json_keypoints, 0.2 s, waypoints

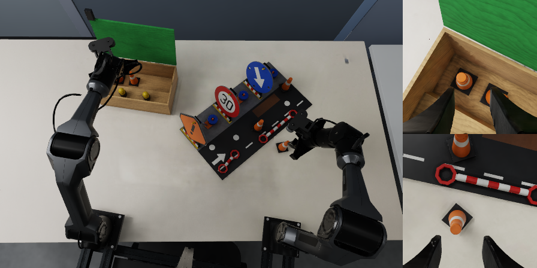R 309 -334 103, 20 24 -95, 78 -63 0, 39. L 541 294 124, 50 20 -84, 37 -93 0, 35. Camera 43 -14 970, 30 0 -95, 4 -100 1
{"right": {"points": [285.6, -362.8, 217.4, 286.4, -315.3, 103.3, 332.1, -352.0, 103.4]}, "left": {"points": [480.2, 270.0, 225.0, 550.8, 268.4, 124.2, 530.5, 319.6, 124.2]}}

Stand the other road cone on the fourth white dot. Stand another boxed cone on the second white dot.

{"right": {"points": [279.0, -362.4, 207.4, 279.2, -314.8, 93.5, 325.4, -350.8, 93.5]}, "left": {"points": [482.1, 281.2, 211.4, 550.9, 280.3, 109.3, 530.2, 331.2, 109.7]}}
